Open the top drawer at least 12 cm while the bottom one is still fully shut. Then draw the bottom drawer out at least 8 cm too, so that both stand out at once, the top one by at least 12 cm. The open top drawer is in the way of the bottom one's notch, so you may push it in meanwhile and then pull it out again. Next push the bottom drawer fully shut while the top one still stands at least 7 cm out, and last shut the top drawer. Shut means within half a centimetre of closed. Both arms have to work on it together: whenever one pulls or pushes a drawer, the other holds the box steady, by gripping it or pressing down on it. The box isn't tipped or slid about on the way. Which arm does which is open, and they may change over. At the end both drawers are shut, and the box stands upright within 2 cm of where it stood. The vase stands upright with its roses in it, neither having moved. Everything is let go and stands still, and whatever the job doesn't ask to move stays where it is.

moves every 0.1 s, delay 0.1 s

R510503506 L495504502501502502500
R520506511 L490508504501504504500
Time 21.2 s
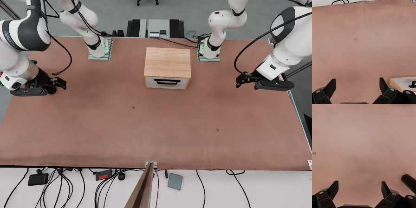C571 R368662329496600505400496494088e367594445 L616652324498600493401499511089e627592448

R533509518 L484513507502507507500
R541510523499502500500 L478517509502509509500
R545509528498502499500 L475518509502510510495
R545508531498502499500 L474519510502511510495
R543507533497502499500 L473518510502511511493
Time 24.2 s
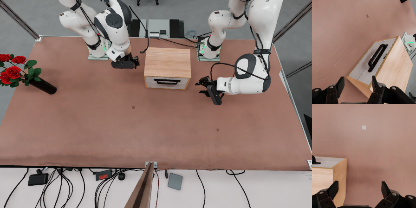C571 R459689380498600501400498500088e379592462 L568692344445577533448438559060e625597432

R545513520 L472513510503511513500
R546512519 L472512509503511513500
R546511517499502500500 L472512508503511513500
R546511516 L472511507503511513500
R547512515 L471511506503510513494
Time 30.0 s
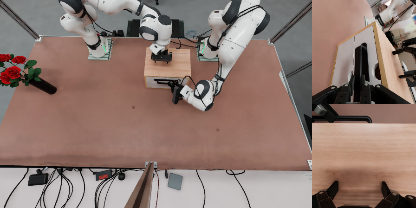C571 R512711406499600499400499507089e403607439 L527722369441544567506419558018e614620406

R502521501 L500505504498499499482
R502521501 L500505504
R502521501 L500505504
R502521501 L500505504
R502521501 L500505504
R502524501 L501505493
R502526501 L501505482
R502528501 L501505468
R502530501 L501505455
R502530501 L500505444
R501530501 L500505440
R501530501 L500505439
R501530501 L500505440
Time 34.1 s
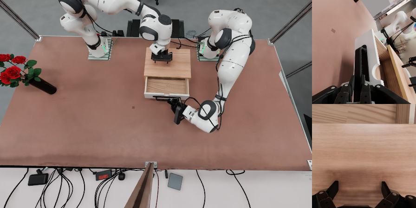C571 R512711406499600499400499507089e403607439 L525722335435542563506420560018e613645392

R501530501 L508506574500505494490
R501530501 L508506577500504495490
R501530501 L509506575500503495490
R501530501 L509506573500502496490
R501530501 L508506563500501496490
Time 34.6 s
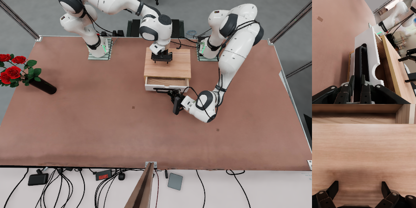C571 R512711406499600499400499507089e403607439 L526722352438544565506420560018e614630398

R501530501 L508505554500501497490
R501530501 L507505545500501497490
R501530501 L507505540
R501530501 L507505537
R501530501 L507505536
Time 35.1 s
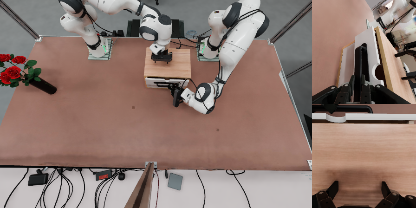C571 R512711406499600499400499507089e403607439 L526722363439544566506420560018e615622404

R501530501 L507505531500501497514
R501530501 L506505527500501497510
R501530501 L506505523500501497510
R501530501 L506505518
R501530501 L507502514
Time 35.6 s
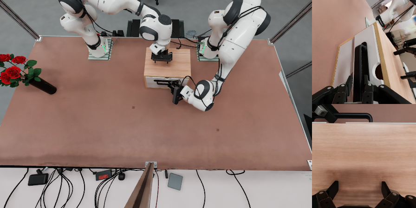C571 R512711406499600499400499507089e403607439 L526723368439544566506419559028e615619406

R501530501 L507501514
R501530501 L506500513
R501530501 L506500513
R501530501 L506500510
R501530501 L505500507
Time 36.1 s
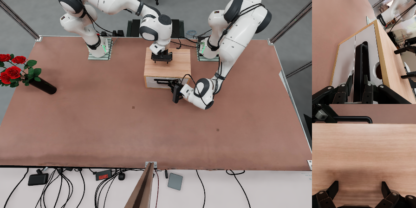C571 R512711406499600499400499507089e403607439 L527723370440546565504420560028e615618407

R501530501 L504500507
R501530501 L503500500
R501530501 L503500493
R501530501 L505494484
R501530501 L507487475
R501530501 L509487461
R501530501 L509491449
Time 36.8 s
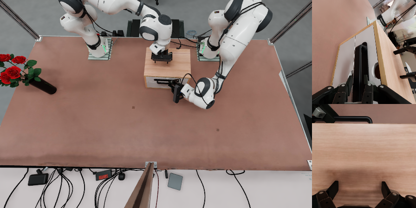C571 R512711406499600499400499507089e403607439 L527721368439547564504421561028e616618407

R501530501 L506509451505504504500
R501530501 L501527457508507507500
R501530501 L496545471512510513500
R501530501 L493557480513513517500
R501530501 L490559489513514521507
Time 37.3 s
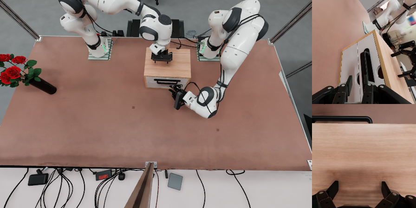C571 R512711406499600499400499507089e403607439 L528721358438538569514419557028e616629399

R501530501 L489555493512514522507
R501530501 L493540492509511516506
R501530501 L494527497507510513500
R501530501 L495516502505509511500
R501530501 L495510507503509510500
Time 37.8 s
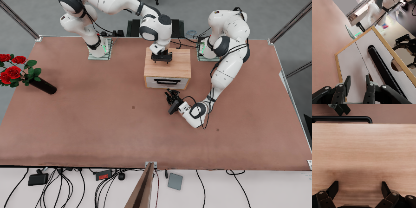C571 R512711406499600499400499507089e403607439 L522735360441512580540418542035e614658388

R501530501 L497510506501508507500
R501530501 L499510506501507505500
R501530501 L502511505501506504500
R501530501 L504511505501505503500
R501530501 L505511505501505503500
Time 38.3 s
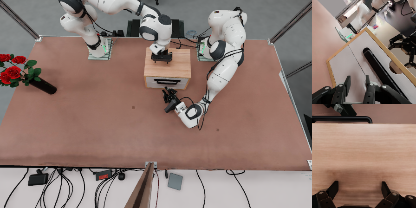C571 R512711406499600499400499507089e403607439 L518733364445504583550421536035e611666388

R501530501 L504511505501505503500
R501530501 L504511505501505503500
R501530501 L504512504501505502500
R501530501 L505513502501504501500
R501530501 L507514499500503501500
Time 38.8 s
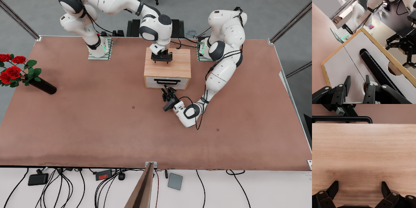C571 R512711406499600499400499507089e403607439 L517732366447500585554423534035e610667388

R501530501 L508514498
R501530501 L509513497
R501530501 L509513497
R501530501 L507512495
R501530501 L504509493
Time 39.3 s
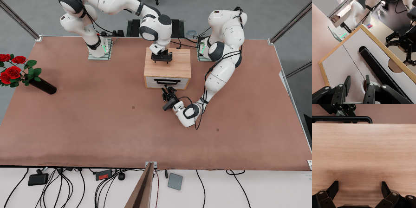C571 R512711406499600499400499507089e403607439 L518734368449499586555423532035e610669388

R501530501 L501504492
R501530501 L500500492
R501530501 L499497494
R501530501 L499496497
R501530501 L499496499
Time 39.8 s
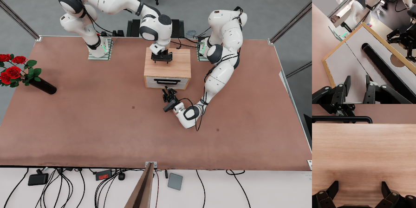C571 R512711406499600499400499507089e403607439 L518736366449499586556424532035e610674388

R501530501 L499498502
R501530501 L500499502
R501530501 L500499502
R501530501 L501499502
R501530501
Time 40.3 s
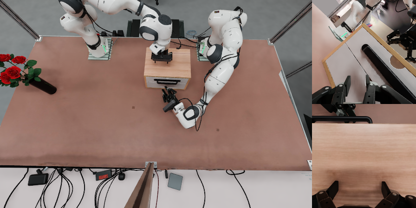C571 R512711406499600499400499507089e403607439 L518736366449499586556424532035e610674388

R501530501
R501530501
R501530501
R501530501
R501530501
R501530501
R501530501
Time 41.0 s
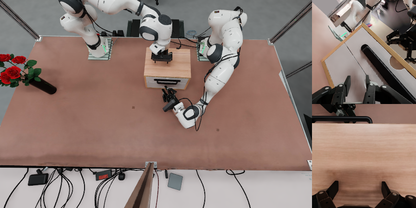C571 R512711406499600499400499507089e403607439 L518735366449499586555423532035e610673388

R501530501 L501502499
R501530501 L500502498
R501530501 L499502498
R501530501 L498501499
R501530501 L498501504
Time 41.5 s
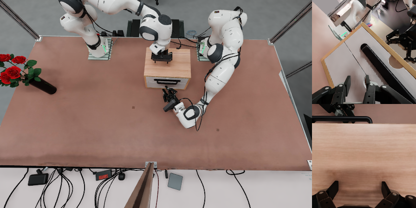C571 R512711406499600499400499507089e403607439 L519735366449499586555423532035e610672388

R501530501 L499501509
R501530501 L500500514
R501530501 L501499517
R501530501 L502499517
R501530501 L503499517
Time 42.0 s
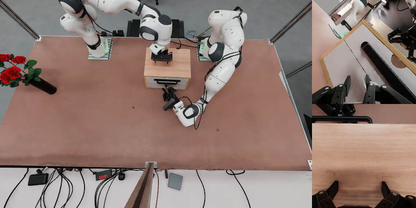C571 R512711406499600499400499507089e403607439 L518736370449500586554422531035e611669388

R501530501 L502503512
R501530501 L501506508
R501530501 L500510504
R501530501 L500512502
R501530501 L499510500
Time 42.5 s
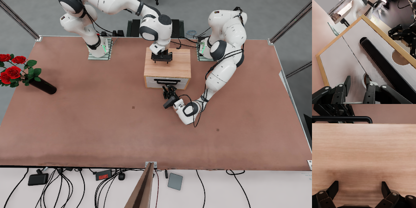C571 R512711406499600499400499507089e403607439 L519738373449500586554422531035e612666388

R501530501 L498509502
R501530501 L497509503
R501530501 L496508506
R501530501 L496507509
R501530501 L495505511
R501530501 L496505512
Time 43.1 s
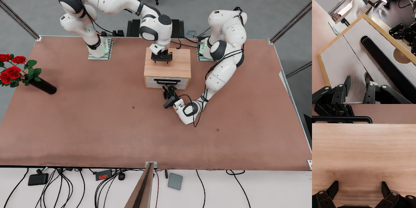C571 R512711406499600499400499507089e403607439 L519738374449500586553422532035e612666388

R501530501 L497504511
R501530501 L498504509
R501530501 L498504509
R501530501 L498504509
R501530501 L498504508
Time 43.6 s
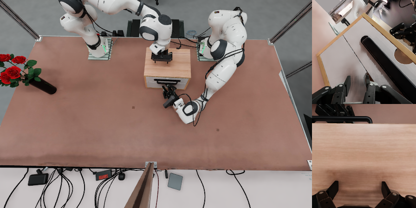C571 R512711406499600499400499507089e403607439 L519738374448501586553422533035e612665388

R501530501 L498504508
R501530501 L498504508
R501530501 L498504508
R501530501 L496508508
R501530501 L493512509
R501530501 L490516508
R501530501 L487520508
R501530501 L485523507
R501530501 L483526506
R501530501 L482526500
R501530501 L482526495
R501530501 L482526489
R501530501 L481526483
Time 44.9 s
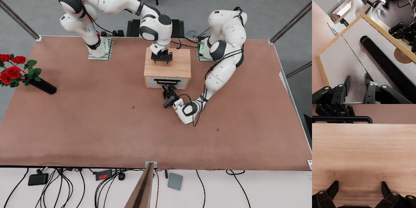C571 R512711406499600499400499507089e403607439 L518738375449499586555423531035e611666388

R501530501 L481526474496496498500
R501530501 L481527466494493495500
R501530501 L481527460491490493500
R501530501 L481526455489488492500
R501530501 L481526453487487491500
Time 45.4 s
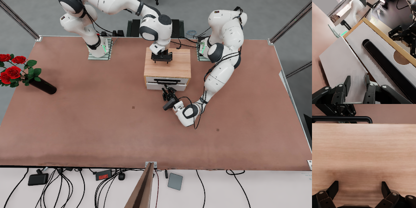C571 R512711406499600499400499507089e403607439 L518738369448500586555423533035e610671388

R501530501 L481526452486486490500
R501530501 L481526462488489491500
R501530501 L481526465489490492500
R501530501 L481526469490490492500
R501530501 L481526470491490492500
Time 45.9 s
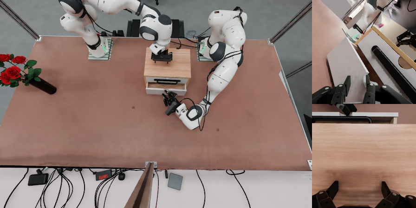C571 R512711406499600499400499507089e403607439 L518738357441511580548425546035e612668388

R501530501 L481526473492491493500
R501530501 L481526476493492493500
R501530501 L481526478493492493500
R501530501 L481526479493492494500
R501530501 L481526478493492494500
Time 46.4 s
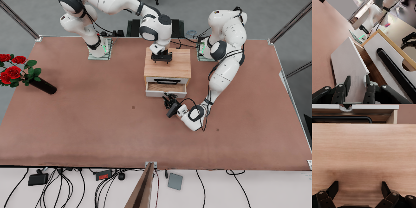C571 R512711406499600499400499507089e403607439 L518738352437517576543426552035e612666388

R501530501 L481526479494492494500
R501530501 L481526480494492494500
R501530501 L481526483495493494500
R501530501 L481526485496494494500
R501530501 L481526488496495495500
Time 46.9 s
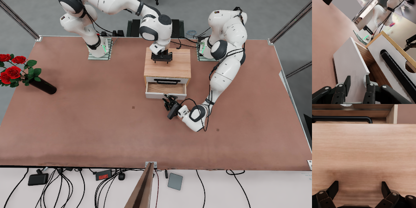C571 R512711406499600499400499507089e403607439 L518738348435521573540427556035e613665388

R501530501 L481526490497495495500
R501530501 L481526490497495495500
R501530501 L481526490497495495500
R501530501 L481526490497495495500
R501530501 L481526490496495495500
R501530501 L481526490496495495500
R501530501 L487517491497495495500
R501530501 L494508492497495495500
R501530501 L501498494497495495500
R501530501 L508487496497495495500
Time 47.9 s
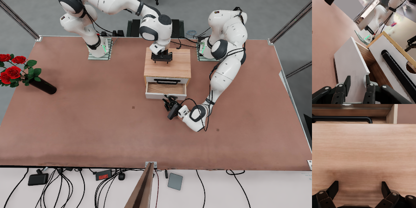C571 R512711406499600499400499507089e403607439 L518738347435522572538427557035e613662388

R501530501 L515475497498496492500
R501530501 L521462499500496489500
R501530501 L525454500501496487507
R501530501 L525452500502496485507
R501530501 L524454506502496484510
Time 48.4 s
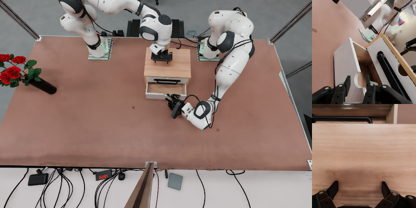C571 R512711406499600499400499507089e403607439 L524730346434530569529425560039e617649390

R501530501 L524458511502496483500
R501530501 L523467522502496484500
R501530501 L522475530501496484500
R501530501 L516487538501496486500
R501530501 L510496543501496488500
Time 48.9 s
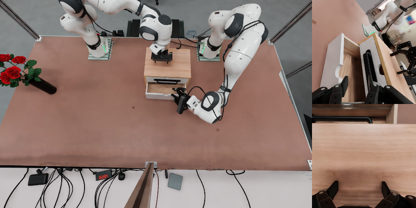C571 R512711406499600499400499507089e403607439 L532717351438540567513421560045e620629398

R501530501 L497506540501497491500
R501530501 L486513535501498494500
R501530501 L478513526501498497500
R501530501 L472511519
R501530501 L473505511501498501495
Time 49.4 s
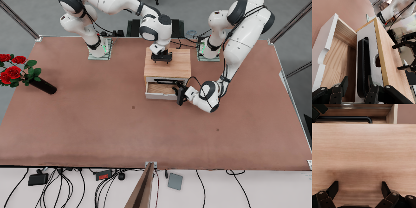C571 R512711406499600499400499507089e403607439 L534723366442547567504420560045e619619406

R501530501 L475499505501497502495
R501530501 L479494501501497503487
R501530501 L480492501501497503492
R501530501 L481491501502498504460
R501530501 L480494499501497503468
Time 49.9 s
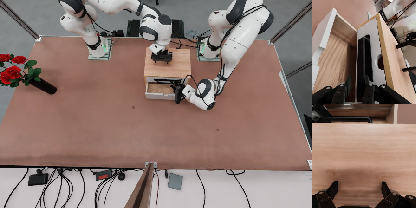C571 R512711406499600499400499507089e403607439 L532725369443548566503420561031e618618406

R501530501 L480494498502498503470
R501530501 L480499497502497503481
R501530501 L480499497502497503481
R501530501 L480499497502497503481
R501530501 L480499497502497503490
R501530501 L480499497502497503490
R501530501 L480499497502497503490
R501530501 L480499497502497503490
R501530501 L480499486502497503490
R501530501 L481499475502497503490
R501530501 L481499461502497503490
R501530501 L481499448502497503490
R501530501 L480499437502498503490
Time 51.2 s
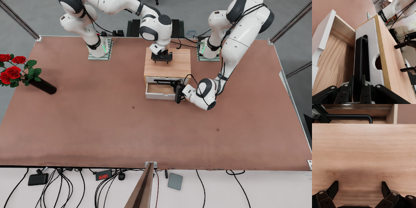C571 R512711406499600499400499507089e403607439 L532724368443548566503421561019e618619406

R501530501 L480499431502498503490
R501530501 L480499430502499502490
R501530501 L480499431502499502490
R501530501 L481499446
R501530501 L481499451502498502490
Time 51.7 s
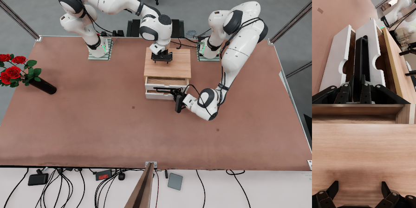C571 R512711406499600499400499507089e403607439 L531724351441548565504421561019e618629398

R501530501 L481499456502498502490
R501530501 L481500459502498502490
R501530501 L481500464502498502490
R501530501 L481500467502497503490
R501530501 L481500470502496503490
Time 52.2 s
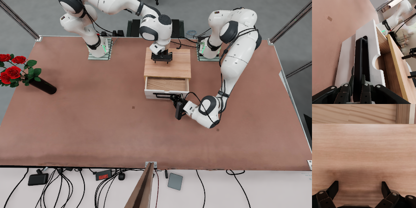C571 R512711406499600499400499507089e403607439 L530724341440547565504421561019e617639394

R501530501 L482500473502496503490
R501530501 L482500475502496503490
R501530501 L482500476502496504490
R501530501 L482500476502495504490
R501530501 L482500477502495504490
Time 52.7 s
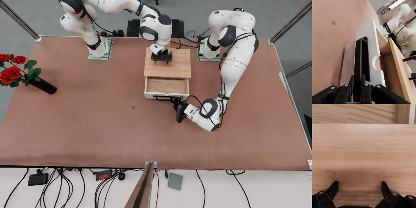C571 R512711406499600499400499507089e403607439 L530724336439546564504421561019e616643392

R501530501 L482500479502496504490
R501530501 L482500482502496504490
R501530501 L482500484502496503490
R501530501 L482500486503496503490
R501530501 L482500486503496503490
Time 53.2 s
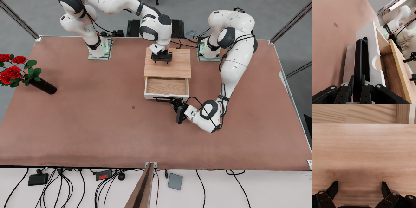C571 R512711406499600499400499507089e403607439 L529724334438546563504421561019e616645391

R501530501 L482500486503496503490
R501530501 L482500486503496503490
R501530501 L482500487503496503490
R501530501 L482500487503496503516
R501530501 L482500487503496503516
R501530501 L482500487503496503516
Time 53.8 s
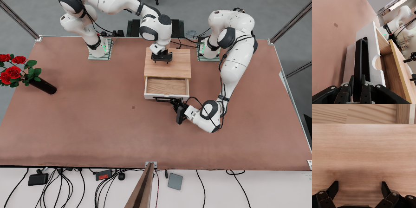C571 R512711406499600499400499507089e403607439 L529724334438546563504421561023e616646391

R501530501 L483498489503497503508
R501530501 L485495491503498503500
R501530501 L490493490501498503500
R501530501 L494493489
R501530501 L498494489
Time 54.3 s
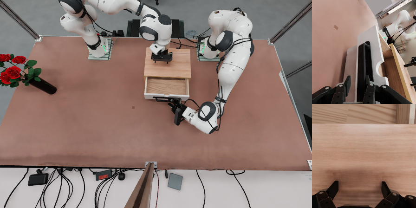C571 R512711406499600499400499507089e403607439 L525725333436542564504418558035e615650390

R501530502 L501494489
R501530501 L501494489
R501530501 L502494491
R501530501 L511491489499497501500
R501530501 L520489487499496503500
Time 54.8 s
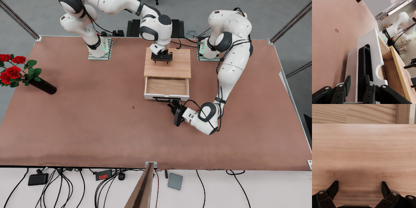C571 R512711406499600499400499507089e403607439 L525724331435542563504419559035e615651389

R501530502 L532484483500494505500
R501530502 L541481480500492506500
R501530502 L546490482499494507500
R501530501 L547499488498497508500
R501530501 L542512499497501508500
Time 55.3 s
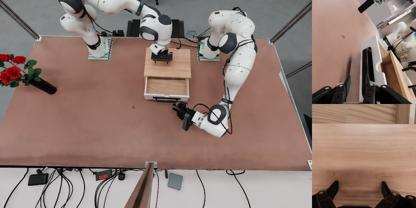C571 R512711406499600499400499507089e403607439 L535721322427539556502419559035e621652389

R501530501 L536524506497504509500
R501530501 L530534514497507508492
R501530501 L528539518497508507492
R501530501 L527541524497510505481
R501530502 L528540527497511503488
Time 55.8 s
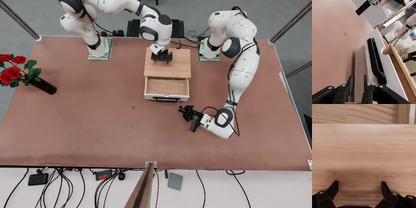C571 R512711406499600499400499507089e403607439 L545730321424533556510421560026e627657387

R501530502 L529538531497512501479
R501530501 L529536534497513500489
R501530502 L527529538497512499486
R501530501 L525523541497510499500
R501530501 L521514546497508499500
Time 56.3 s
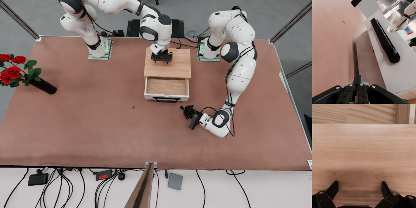C571 R512711406499600499400499507089e403607439 L551744329428531562516421559002e628662386

R501530501 L520508549497507499500
R501530501 L520502553497506498500
R501530501 L521497557496506497500
R501530502 L521495562496505497500
R501530502 L521494567496504497500
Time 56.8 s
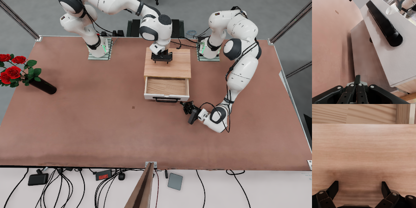C571 R512711406499600499400499507089e403607439 L552748341429530564519421558000e630655387

R501530501 L520494570496504498500
R501530501 L519493570497503498500
R501530501 L518493560497503499500
R501530502 L516492556498503500500
R501530502 L515492550498502501500
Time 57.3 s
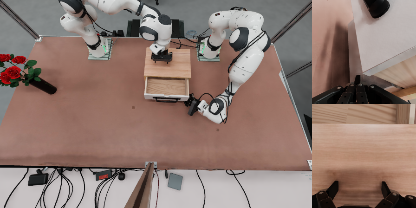C571 R512711406499600499400499507089e403607439 L554748356432533565518421559000e632642391

R501530502 L514492545
R501530501 L513492542
R501530502 L513492539
R501530502 L512492536497501500500
R501530502 L512492531497501500500
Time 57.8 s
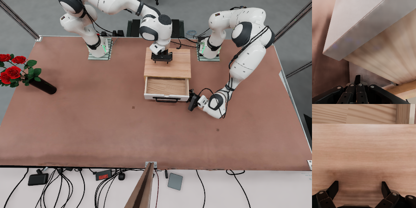C571 R512711406499600499400499507089e403607439 L555748365432532565519421558000e633636394

R501530501 L511492529497502500500
R501530502 L511492529497502501500
R501530502 L511492529497502501500
R501530501 L511492530497501501500
R501530501 L511492529498501501500
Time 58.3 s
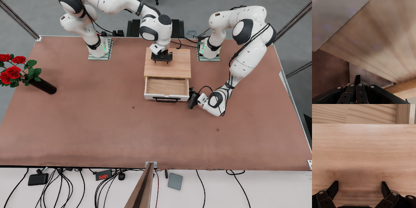C571 R512711406499600499400499507089e403607439 L556748368432533566518421559000e633634395

R501530502 L511492527498501501500
R501530501 L511492524497502501500
R501530502 L510492521497502501500
R501530502 L510492520497502501500
R501530502 L510492520497502501500
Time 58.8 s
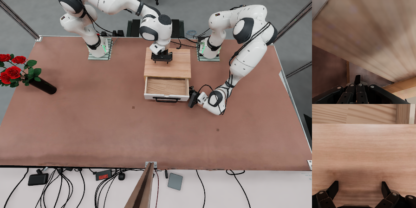C571 R512711406499600499400499507089e403607439 L556748370432533565518421559000e633632396

R501530501 L510492520497502501500
R501530502 L510493520
R501530501 L508494520
R501530502 L505497519
R501530502 L502500517
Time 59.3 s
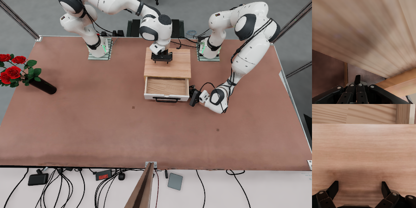C571 R512711406499600499400499507089e403607439 L558746371432536564519424562000e634629398

R501530502 L501501517504502501500
R501530501 L500501505504502501500
R501530501 L499501494505501501500
R501530501 L499500480504501501500
R501530502 L498500465504500501500
